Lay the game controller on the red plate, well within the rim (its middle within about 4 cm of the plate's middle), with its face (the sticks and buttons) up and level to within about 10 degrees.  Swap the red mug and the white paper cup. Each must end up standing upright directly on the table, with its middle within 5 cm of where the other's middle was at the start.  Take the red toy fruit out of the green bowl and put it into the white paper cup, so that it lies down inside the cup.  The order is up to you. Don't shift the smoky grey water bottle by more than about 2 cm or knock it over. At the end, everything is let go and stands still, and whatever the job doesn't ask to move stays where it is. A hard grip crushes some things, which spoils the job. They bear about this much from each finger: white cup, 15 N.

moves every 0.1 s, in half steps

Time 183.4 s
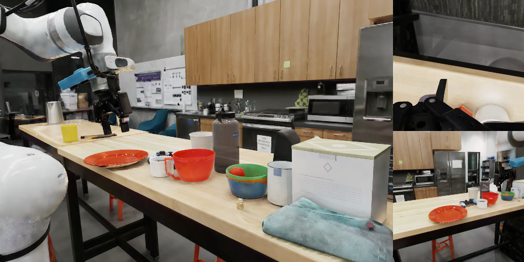C509 R443530426515599494426515566089e392460318

R510506523502516501500
R520512547504530502500
R531518570505544503500
R537520588505552503500
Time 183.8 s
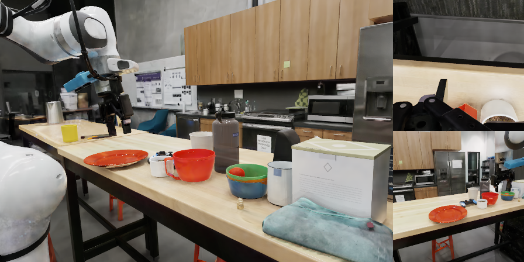C509 R445531430515599494436514575089e393458322

R539522598504556505500
R539520602506556506500
R536520603505556507500
R537518601506556506500
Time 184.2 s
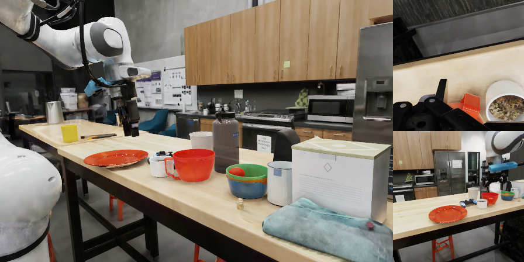C509 R450535442512599493458512590089e398453336

R537518601506556506500
R537518601508556506500
R535518600508556506500
R538518599508556506500
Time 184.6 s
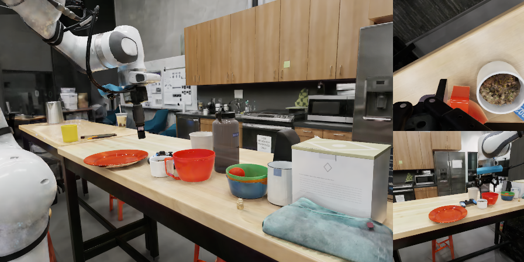C509 R455538454508599493483508598089e405451349

R538518599506556506500
R538516599507556504500
R541516598505556503500
R542518599505556503500
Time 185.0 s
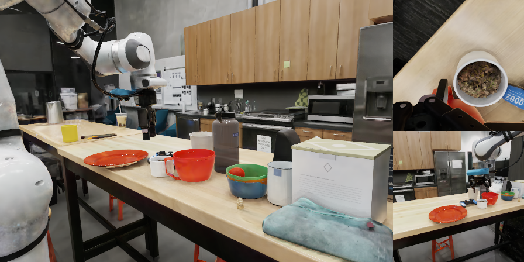C509 R459541466504600495510505599089e415451360

R545518599505556503500
R545518599507556504500
R535512575505540503500
R532512571505536503500
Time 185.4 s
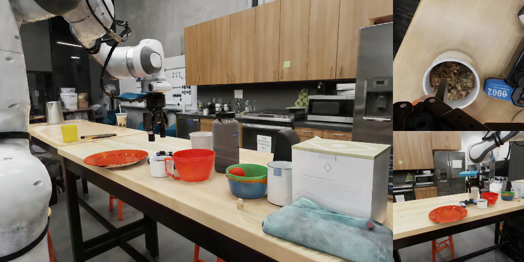C509 R464545478501600496533503594089e424453369

R529508565504534500500
R528506562504534500500
R521502550504526500500
R520502544504522500500
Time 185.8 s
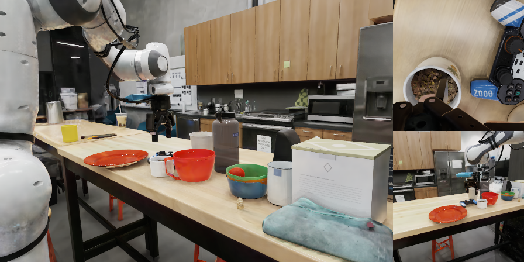C509 R467546484500600498546502589089e429455374

R517502541503520499500
R516502538503520499500
R513502536503518499500
R512502533503516499500
